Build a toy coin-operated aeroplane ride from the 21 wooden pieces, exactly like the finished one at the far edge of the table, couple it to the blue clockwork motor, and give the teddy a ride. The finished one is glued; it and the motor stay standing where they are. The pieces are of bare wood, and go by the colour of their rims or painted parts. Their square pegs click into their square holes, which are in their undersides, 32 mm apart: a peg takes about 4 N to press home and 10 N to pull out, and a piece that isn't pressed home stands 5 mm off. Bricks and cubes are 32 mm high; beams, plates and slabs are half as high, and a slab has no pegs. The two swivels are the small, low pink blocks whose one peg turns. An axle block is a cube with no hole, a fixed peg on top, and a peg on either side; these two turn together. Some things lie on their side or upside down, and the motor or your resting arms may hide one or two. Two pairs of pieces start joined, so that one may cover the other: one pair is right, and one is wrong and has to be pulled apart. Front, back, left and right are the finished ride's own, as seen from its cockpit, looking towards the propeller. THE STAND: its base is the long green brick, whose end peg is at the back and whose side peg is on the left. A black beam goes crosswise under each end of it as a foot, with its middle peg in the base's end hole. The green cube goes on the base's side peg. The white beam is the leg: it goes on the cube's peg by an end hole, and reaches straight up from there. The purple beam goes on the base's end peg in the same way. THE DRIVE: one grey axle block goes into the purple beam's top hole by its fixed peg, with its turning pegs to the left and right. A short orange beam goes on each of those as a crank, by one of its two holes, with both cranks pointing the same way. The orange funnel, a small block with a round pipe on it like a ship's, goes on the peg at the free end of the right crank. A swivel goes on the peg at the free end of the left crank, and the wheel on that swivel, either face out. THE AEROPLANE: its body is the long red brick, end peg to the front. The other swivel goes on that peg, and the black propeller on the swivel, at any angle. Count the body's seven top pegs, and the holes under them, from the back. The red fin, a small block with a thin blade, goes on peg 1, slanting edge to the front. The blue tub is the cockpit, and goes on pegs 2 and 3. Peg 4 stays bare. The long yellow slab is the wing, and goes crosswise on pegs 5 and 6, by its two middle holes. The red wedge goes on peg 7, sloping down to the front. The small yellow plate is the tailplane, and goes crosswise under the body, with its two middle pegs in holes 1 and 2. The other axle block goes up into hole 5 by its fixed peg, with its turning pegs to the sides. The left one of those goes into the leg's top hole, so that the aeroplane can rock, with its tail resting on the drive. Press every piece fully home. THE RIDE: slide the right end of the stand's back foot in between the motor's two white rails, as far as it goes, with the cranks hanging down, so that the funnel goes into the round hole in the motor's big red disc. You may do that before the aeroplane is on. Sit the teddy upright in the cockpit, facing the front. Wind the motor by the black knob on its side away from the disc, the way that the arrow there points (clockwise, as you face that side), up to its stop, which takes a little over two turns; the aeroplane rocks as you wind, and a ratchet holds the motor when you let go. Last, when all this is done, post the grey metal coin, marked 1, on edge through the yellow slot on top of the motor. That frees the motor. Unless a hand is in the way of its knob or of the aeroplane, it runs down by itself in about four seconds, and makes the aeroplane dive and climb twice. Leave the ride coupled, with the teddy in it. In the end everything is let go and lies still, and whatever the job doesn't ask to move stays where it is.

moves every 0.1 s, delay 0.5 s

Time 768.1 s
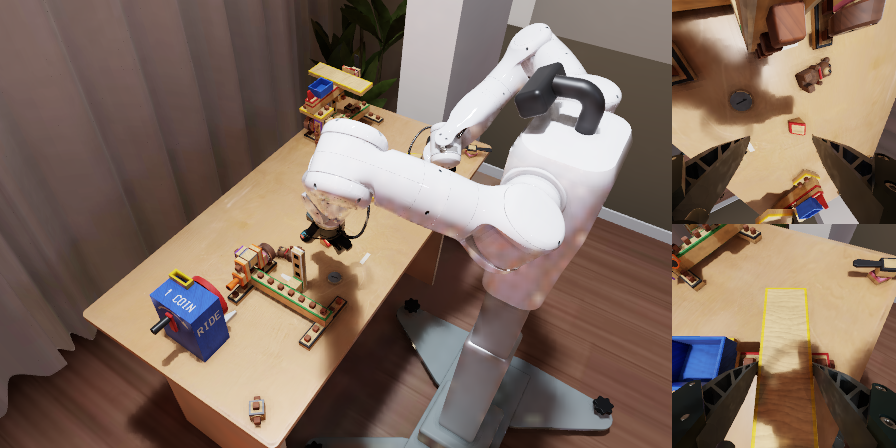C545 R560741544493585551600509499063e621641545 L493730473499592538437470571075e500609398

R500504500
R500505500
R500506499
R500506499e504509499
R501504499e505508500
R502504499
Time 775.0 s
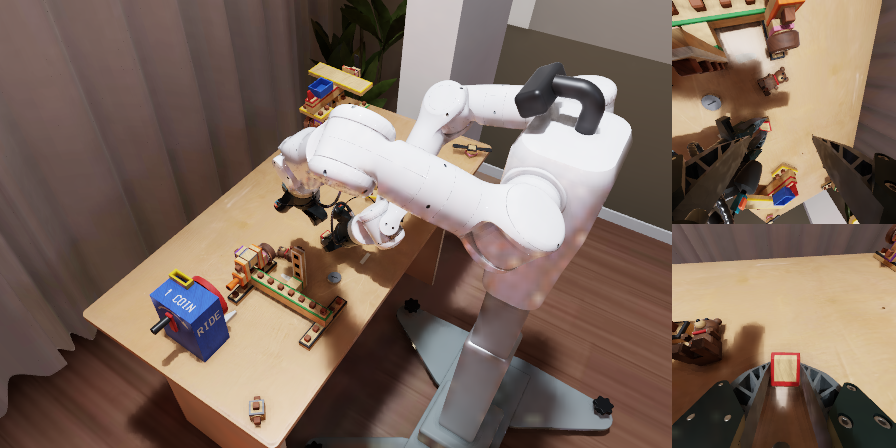C545 R489751493448571548568500573030e563657510 L478715482499593538437470571075e502605400

R500489500 L500488500
R500477500 L500476500
R502459504 L500470501
R505448507 L500472500
R520453521500494503490 L500477500
R533463533501489503490 L500481500
R546480546502488502490 L500490500
R547489547501486502490e565480551 L500497500
R551496550501487501490e575486546
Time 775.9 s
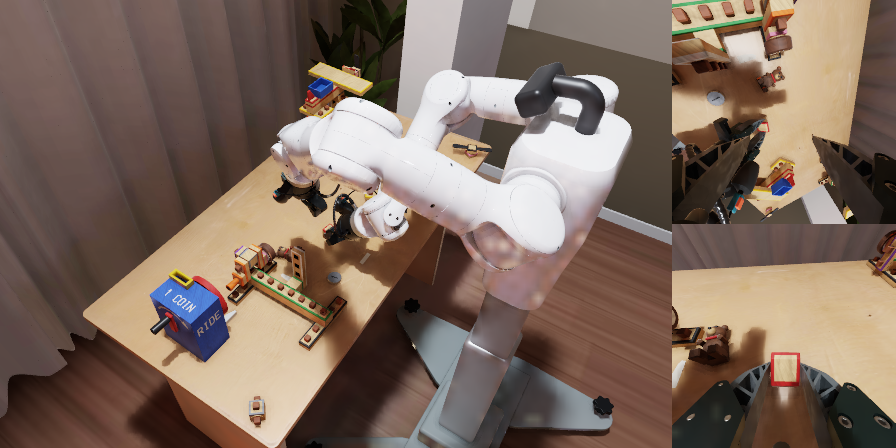C545 R491742493449571548568499574030e565651514 L479707483499593538437470572075e504601398

R552498550501489501490
R555498546501488502490
R557497542501488502490
R561498536501489502490
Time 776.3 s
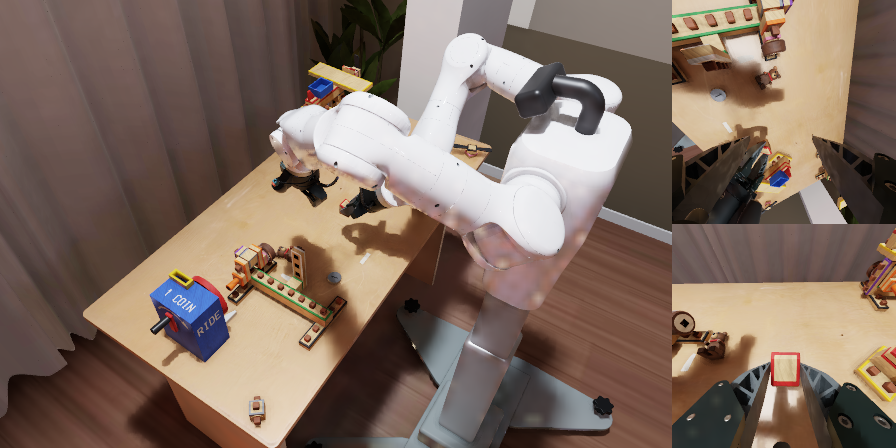C545 R504731504438568538554501584030e579638530 L479700483499592538437470572075e506598396

R561496530501489502490e612504491
R564497523501490502490e620513474
R562495521500491504490
R569496523501491504490e493433492
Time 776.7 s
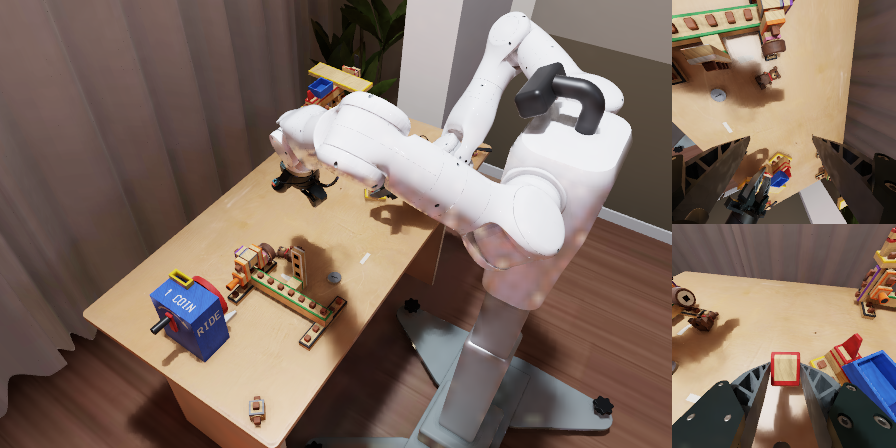C545 R525731519429567524533501594030e611633543 L478700483499592538437470571075e506598396

R580502527501491502490e439400513
R585513523503490498490e413391531
R588521520504490496490e403397540
R576527517504491495490e399413546
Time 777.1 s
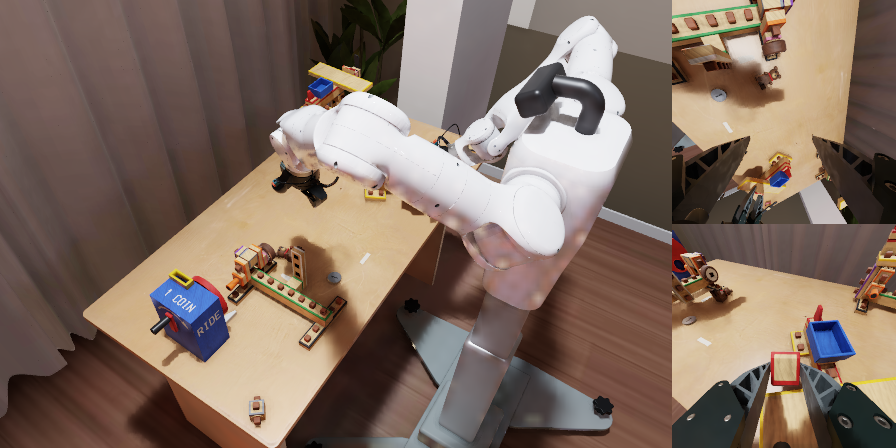C545 R546730525425565509512500599030e650635539 L479700483499592538437470571075e506598396

R561531512503491495490e400432551
R545526506502492496490e400443551
R532520500501493497490e403453548
R522515496500494497490e409461544
